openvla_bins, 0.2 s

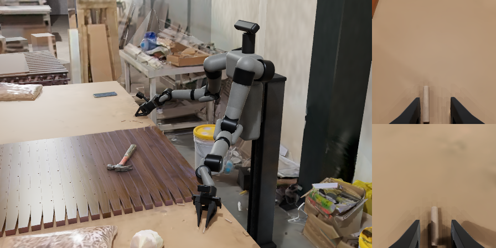R -299 -60 2531, -80 48 35, 20 -34 92, 23. L 57 342 1413, -20 81 -55, -97 -8 23, 24. Camera 826, 0 -94 -34

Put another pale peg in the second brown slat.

128 129 129 128 128 128 68 128 129 128 128 128 128 69
